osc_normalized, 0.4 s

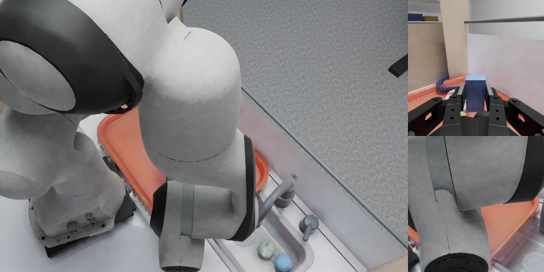R 255 2 110, 49 85 -17, 86 -50 -2, 27. Camera 74 -398 845, 25 43 -87, 87 -49 0

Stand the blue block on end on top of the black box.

[-0.002, 0.003, -0.039, 0.000, 0.000, 0.000, 0.99]
